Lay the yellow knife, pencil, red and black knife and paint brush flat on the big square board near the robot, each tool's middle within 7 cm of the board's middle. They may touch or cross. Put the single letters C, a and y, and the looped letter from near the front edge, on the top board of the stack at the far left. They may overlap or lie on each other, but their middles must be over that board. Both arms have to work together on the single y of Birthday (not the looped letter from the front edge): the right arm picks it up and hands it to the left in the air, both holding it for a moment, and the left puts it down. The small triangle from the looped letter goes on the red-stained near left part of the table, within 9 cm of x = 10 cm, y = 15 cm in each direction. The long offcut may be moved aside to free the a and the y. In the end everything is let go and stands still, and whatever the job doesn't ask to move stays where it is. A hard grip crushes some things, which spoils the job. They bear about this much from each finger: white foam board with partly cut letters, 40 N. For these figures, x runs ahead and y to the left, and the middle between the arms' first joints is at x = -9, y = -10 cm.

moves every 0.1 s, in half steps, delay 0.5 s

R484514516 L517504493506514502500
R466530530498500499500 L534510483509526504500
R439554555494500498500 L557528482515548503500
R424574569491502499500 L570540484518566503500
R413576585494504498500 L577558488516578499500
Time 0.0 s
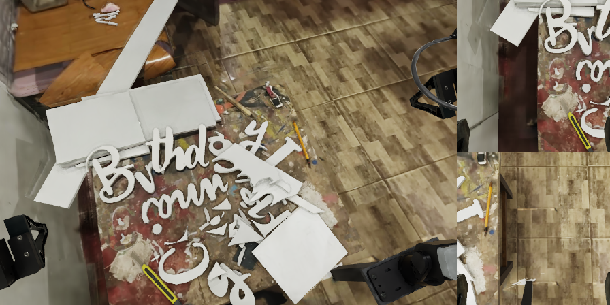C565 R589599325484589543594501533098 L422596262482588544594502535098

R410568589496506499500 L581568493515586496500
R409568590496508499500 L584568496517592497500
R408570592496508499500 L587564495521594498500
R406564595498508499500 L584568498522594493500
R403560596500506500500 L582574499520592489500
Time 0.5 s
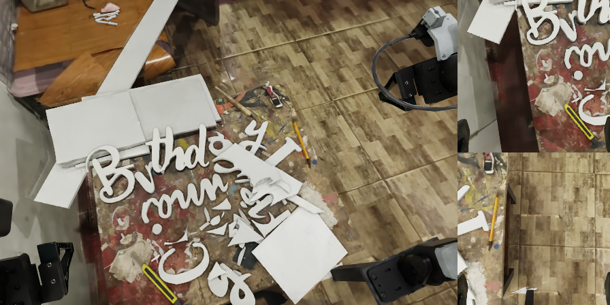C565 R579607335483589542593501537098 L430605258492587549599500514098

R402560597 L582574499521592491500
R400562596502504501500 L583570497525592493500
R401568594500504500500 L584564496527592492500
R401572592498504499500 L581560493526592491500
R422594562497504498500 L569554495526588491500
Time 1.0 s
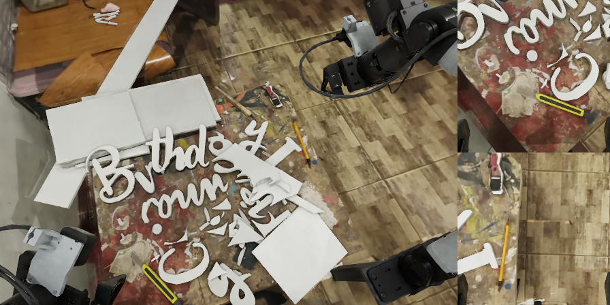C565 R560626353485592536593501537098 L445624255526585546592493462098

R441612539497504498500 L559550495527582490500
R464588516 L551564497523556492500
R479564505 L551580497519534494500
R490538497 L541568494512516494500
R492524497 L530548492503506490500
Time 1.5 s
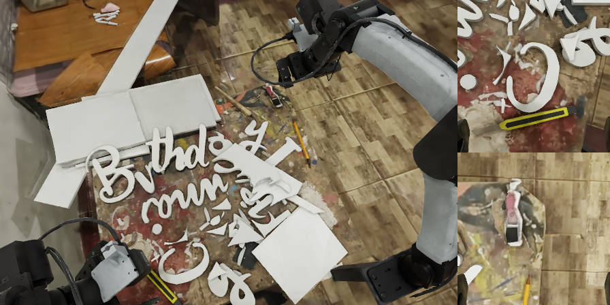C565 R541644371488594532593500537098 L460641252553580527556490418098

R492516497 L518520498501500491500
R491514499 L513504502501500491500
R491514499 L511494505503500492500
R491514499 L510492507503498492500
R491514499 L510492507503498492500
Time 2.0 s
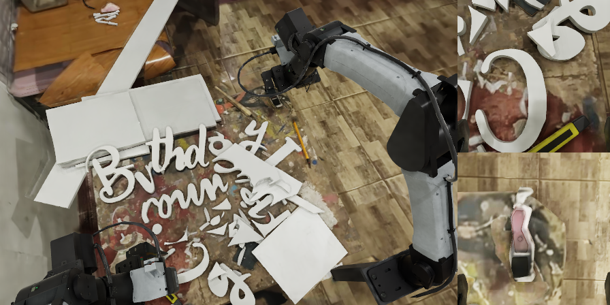C565 R536657374488594531593500536098 L468657251561578517529499404098

R491514496 L510492507503500492500
R491514499 L509492504503500492500
R492514497 L508492506503500492500
R490514497 L510492507505500493500
R490514497 L509492509505500493500
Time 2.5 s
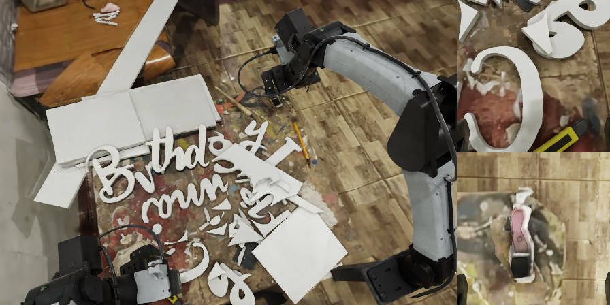C565 R536657374488594532594500535098 L468660250561577516529498404098

R491514499 L510492507505500493500
R491514499 L508492506505500493500
R491512499 L508492506505500493500
R491514499 L508492506505500493500
R491512499 L508492506505500493500
R491512499 L508492506505500493500
R491514499 L508492506503500492500
R491514499 L507494505
R492514497 L503496502
R491512499
R491514499
R491512499
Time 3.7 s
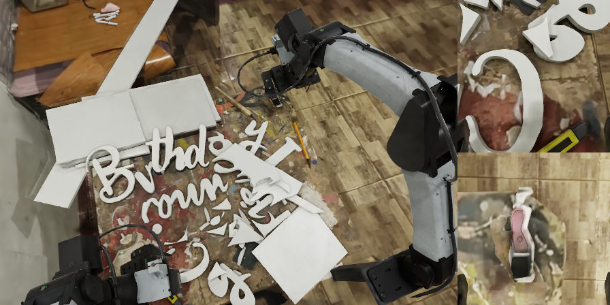C565 R536658374488594532594500535098 L469659250562576517529498404098

R491512499
R491512499
R491512499
R491512499
R492512497
R493510500
R496504502
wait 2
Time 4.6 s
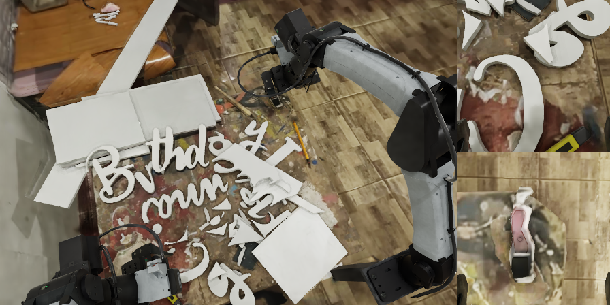C565 R536658374489594532594500535098 L470659251564575517529498404098

R492518504500500500495 L508516506502502501495
R484534506500498500495 L517530507502504501495
R480546503500498500492 L521542498496502499492
R483546500498498499492 L520542489490500497492
R492542497498500499492 L512540489490498497492
R501542496497500498492 L510538490491496499492
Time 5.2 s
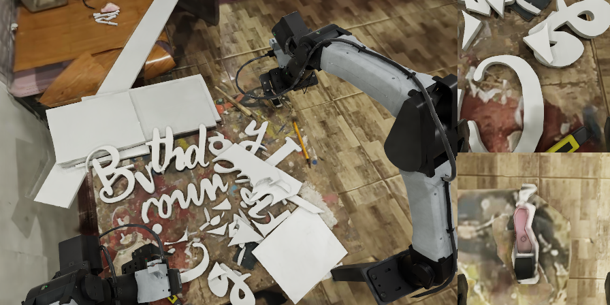C565 R535659374489594531594499535097 L470659251564575518528499404097

R505542493497500498492 L506536487492496497492
R505540493497500498492 L505532486492496497492
R506528492497500498492 L504522488492498497492
R505518493497500498492 L504512491494498498492
R503510495498500499492 L503504492496498499492
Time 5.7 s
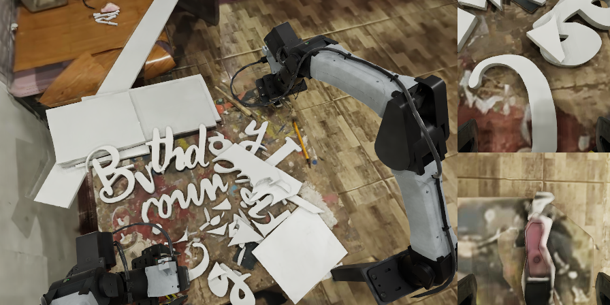C565 R531668376488594532593500536082 L472667253564575518525502403082

R503506495498500499492 L502504494496498499492
R505508496498500499492 L503504492496498499492
R503508495497500500492 L503504492496498499492
R505508493497500500492 L503504492496498499492
R505506493498500499492 L503502492496498499492
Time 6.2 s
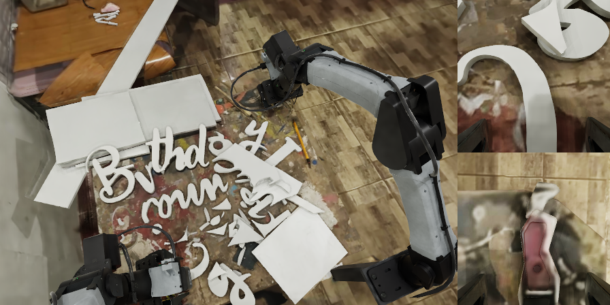C565 R531672375488594532593499536069 L472671253564575517526500403069

R505506493498500499495 L503504492496498499492
R502502497 L503504492496498499492
R504502498 L503504492496498499493
R505502496 L503502492
R503502495 L503502492
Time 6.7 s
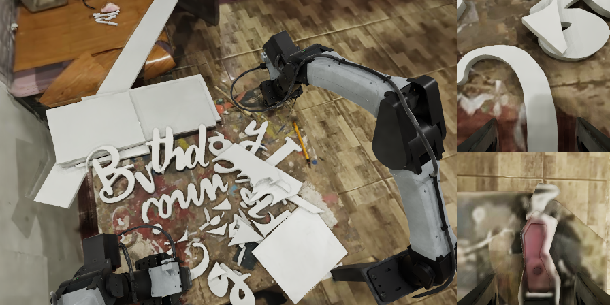C565 R531672375488594532593499536053 L472671253564575517526500403054

R503502495 L502502494
R503502495 L502502494
R503502495 L502502494
R505502496 L502502494
R503502495 L502502494
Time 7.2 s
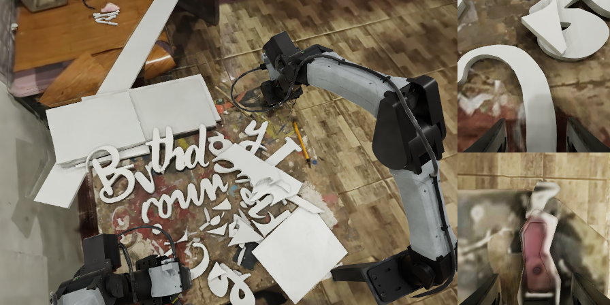C565 R531673375488594532593499536050 L473671252564575517526500403044

R503502495 L502502494
R503502495
R503502495
R503502495
R503502495
R503502495497500500495 L499500502500500500495
R503502495498500499495 L499500502500500500495
R505502496498500499492 L499500502500500500492
R507502497498500499492 L499500502500500500492
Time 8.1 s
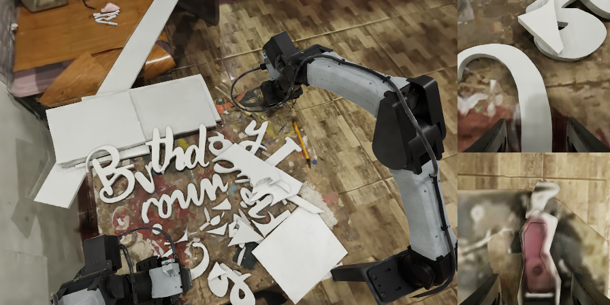C565 R531673375488594532593499536050 L473671252564575516526499404044

R508502499498500499492 L499500502500500500492
R510502500497500498492 L499500502502500501492
R511502498497502498492 L499500502502500501492
R512500501500502497492 L499500502500500500492
R512500501500502497492 L500500500500500500492
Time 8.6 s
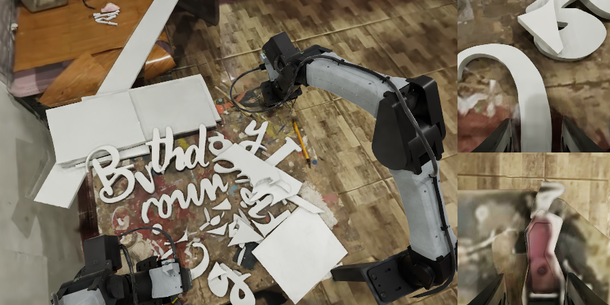C565 R530673375487594532593500536040 L473671252564575516526498404033

R512502501498502496492 L499500502500500500492
R512502501500502497495 L500500500500500500495
R512500501500502497495 L500500500500500500495
R512500501500502497506 L499500502500500500506
R512502501
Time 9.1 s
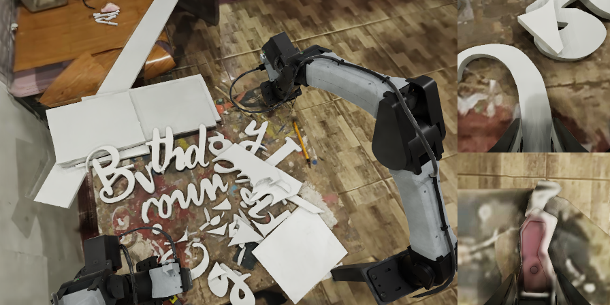C565 R530673375487594531593501536029 L473671252564575516526498404022

R508462506506502502500 L497490508506500502500
R504422512513502506500 L495482514512500504500
R496378527519502511500 L488448538524500507500
R486334541527500517500 L481416558532500510500
R485302538527500517500 L481378551524500507500
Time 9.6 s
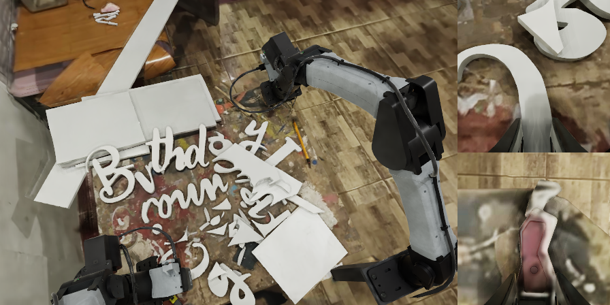C565 R530673375487594531593501536028 L473671252564575516526498404022

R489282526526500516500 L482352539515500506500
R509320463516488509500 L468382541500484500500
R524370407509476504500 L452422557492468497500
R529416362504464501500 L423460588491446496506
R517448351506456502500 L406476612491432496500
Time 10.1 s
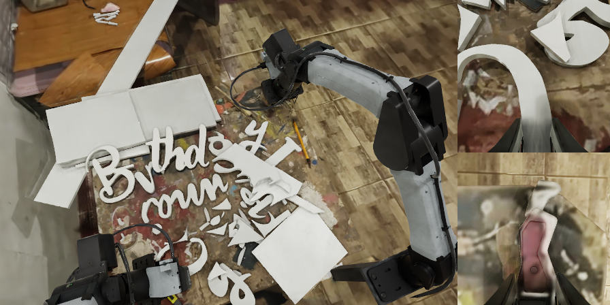C565 R531668374488594531593500536028 L472664255562575522526506404022

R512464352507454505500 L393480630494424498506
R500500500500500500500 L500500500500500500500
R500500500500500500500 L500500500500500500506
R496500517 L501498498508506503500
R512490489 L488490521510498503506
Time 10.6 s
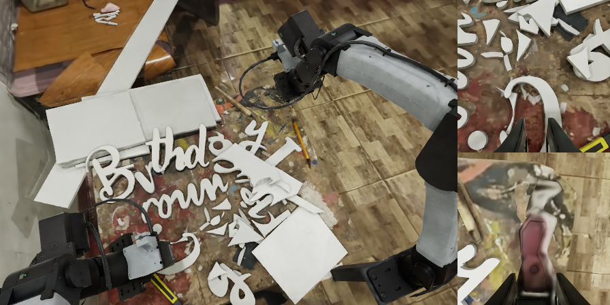C565 R536649359486594531590499544029 L465647264559575530541504409016

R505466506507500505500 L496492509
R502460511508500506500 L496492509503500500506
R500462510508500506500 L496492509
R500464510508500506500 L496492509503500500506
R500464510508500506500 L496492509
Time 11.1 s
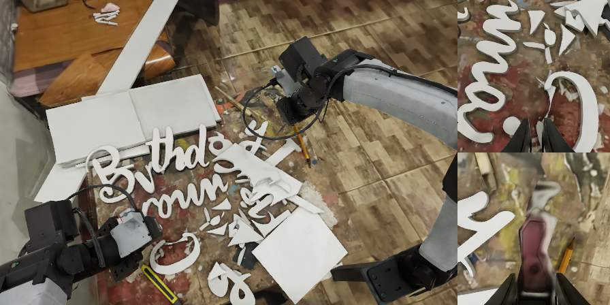C565 R536654348486596526585498552029 L460648272555575537553504415011

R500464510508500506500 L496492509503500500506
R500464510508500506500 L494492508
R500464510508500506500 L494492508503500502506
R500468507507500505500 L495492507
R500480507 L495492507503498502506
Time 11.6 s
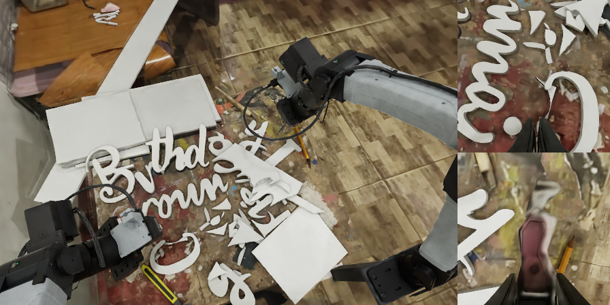C565 R537654348486596526585498552029 L460648272555575537553504415005

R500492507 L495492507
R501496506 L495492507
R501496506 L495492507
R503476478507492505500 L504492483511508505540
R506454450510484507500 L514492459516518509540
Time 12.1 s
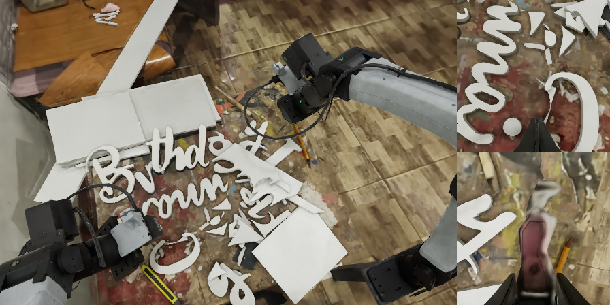C565 R536650348484595528585499552029 L460648272555575537553503415000

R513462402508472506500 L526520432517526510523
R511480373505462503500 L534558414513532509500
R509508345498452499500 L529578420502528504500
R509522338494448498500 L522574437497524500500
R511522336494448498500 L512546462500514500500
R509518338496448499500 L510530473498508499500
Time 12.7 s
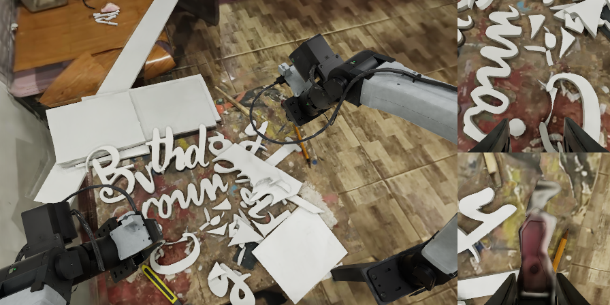C565 R539644342480592533584498555029 L461646269555574540547512413041

R509516338496448499500 L507520480
R513518336494448498500 L505516482
R514542346492452497500 L505516482
R513564360492456497500 L505516482
R511600408490474490500 L505516482
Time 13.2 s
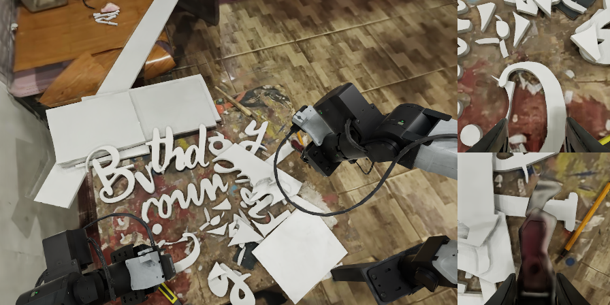C565 R543644313472592528566497575029 L465656260558575533536513408042

R509622453489490485500 L505516482
R509608480489500485500 L505516482
R516590484492500484500 L503512485
R512564486493500490500 L501506491
R508556489494498491500 L501502496
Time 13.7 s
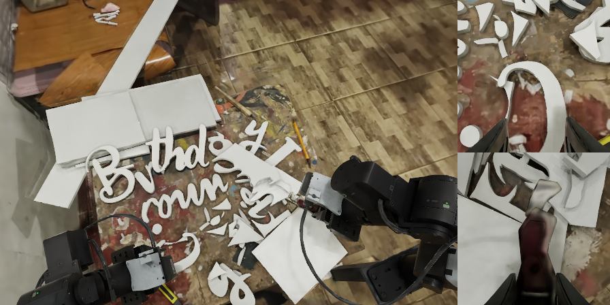C565 R546650283463591517537497593029 L465656260558575533535514407042

R509544487493498490500
R512532486493500490500
R509522487494500491500
R508520489496500492500
R508520489495498494500
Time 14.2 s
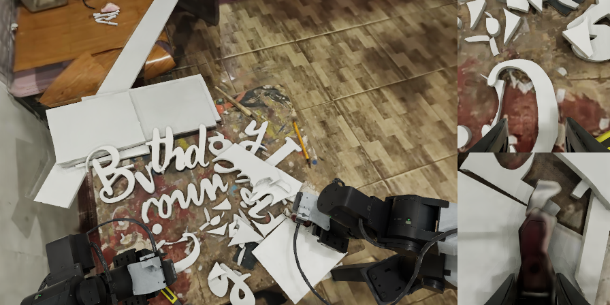C565 R546665280465592515535498594029 L465658258559574532535513407042

R508520489493498493500
R508520489493498493500
R509518491496500492500
R509518491496500492500
R509518491496500492500
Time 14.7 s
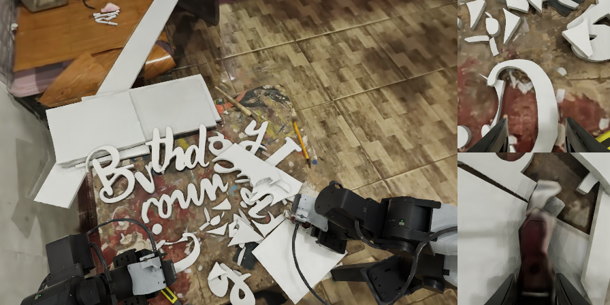C565 R546667280465593514535499594029 L466658258559574532535512407042

R507518490495498494500
R507518490495498494500
R507518490495498494500
R507518490496498492500
R509518491496500492500
R509516491496500492500
R507516490495498494500
R507516490495498494500
R507516490495500494500
R507516493496500492500
R507514493496500495500
R506514492496500495500
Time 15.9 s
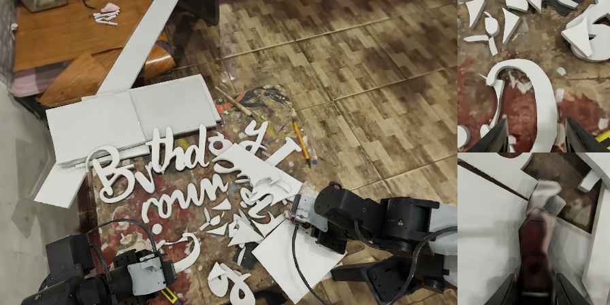C565 R546668279466593514535499594029 L466658257559574532535512407042

R506514492496500495500
R505512493496500495500
R505512493496500495500
R505512493496500495500 L506518502497500498500
R505512493496500495500 L510536503495500497500
R505512493496500495500 L513546499492500494500
R505510493 L515548493489500492500
R502506494 L513542495490500493500
R501504496 L512538496493500495500
R502504497 L512536496492500497500
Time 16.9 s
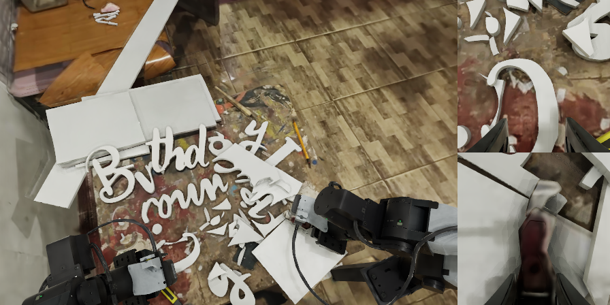C565 R547668279467593514535499594029 L465659258558574533535514407042

L511534495492500497500
L509524494492502497500
L509514494492502497500
L508508496
L507506497
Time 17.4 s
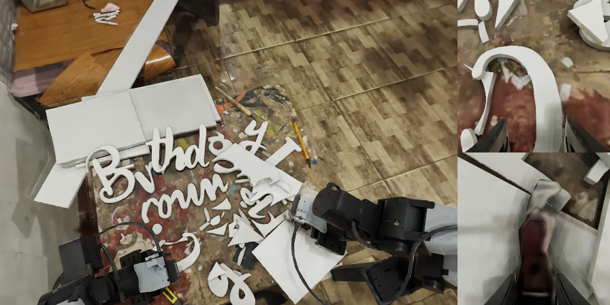C565 R547669279468594513535499594029 L466667258559574533536512407042

L507506497
L507506497
L507506497
L507506497
L506504499
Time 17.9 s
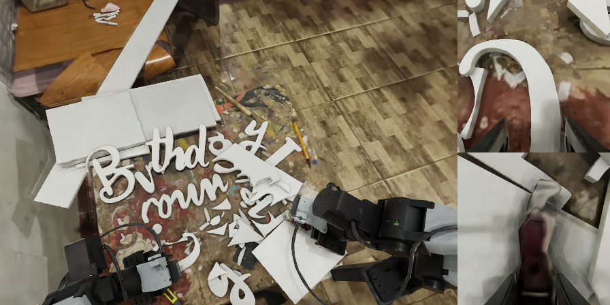C565 R547670279469594513535499594029 L466670258560574531536510407042

L504502501
hold
hold
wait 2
L499500502500498500495
L499500502502498501495
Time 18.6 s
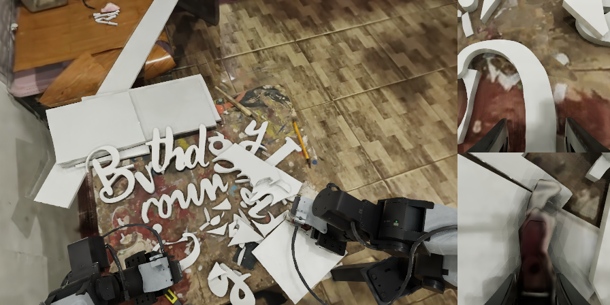C565 R547670279469594513535499594029 L467671257561574530535508407042

L499500502500500500492
L500500500500500500492
L501500498500500500492
L500500500500500500492
L501500498500500500492
L501500498500500500492
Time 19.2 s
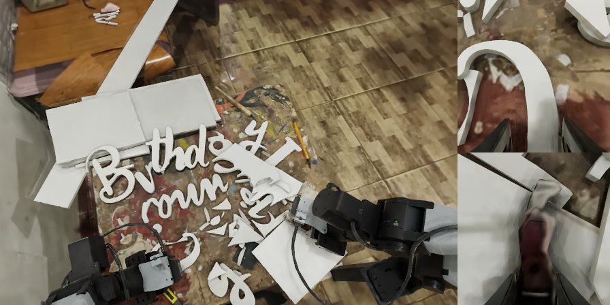C565 R547670279469594513535499594029 L467671258561574530536508407036

L501500498500500500492
L501500498500500500492
L501500498500500500495
L498500499500500500495
L498500499500500500506
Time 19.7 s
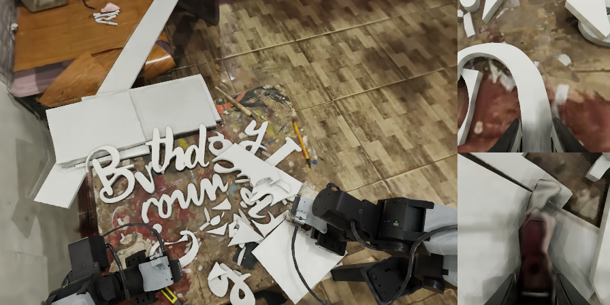C565 R547670279469594513535499594029 L467671258561574530536508407022

hold
hold
hold
L497490505506500502500
L495480511513500506500
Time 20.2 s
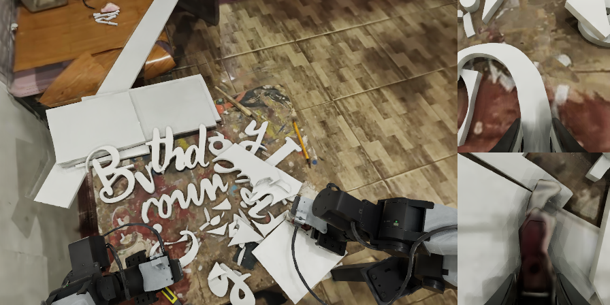C565 R547670279469594513535499594029 L467671258561574530536508407022

L489442534523500509500
L479406554531500512500
L478370548523500509500
L478340541517500507500
L467374547503482500500
L448418564493464495500
L420458593487442491500
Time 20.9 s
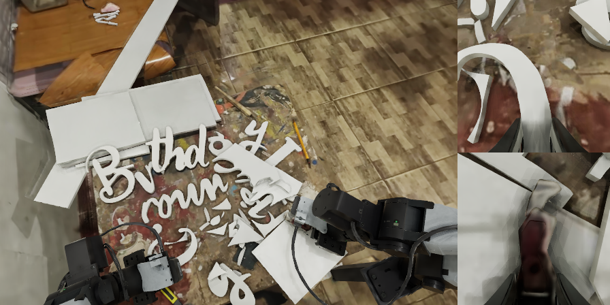C565 R547670279469594513535499594029 L467668259559573534536514408022

L401476616487428491500
L385478635490420493500
L381478637489416492500
L377480636490412490500
L375482635490410490500
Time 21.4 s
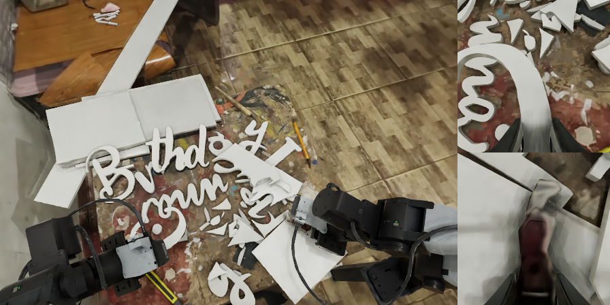C565 R547670279469594513535499594029 L462647267556573539543515411022

L372482633488410489500
L370482636490410490500
L371480637493410493500
L370478636495410494500
L371478637496410495500
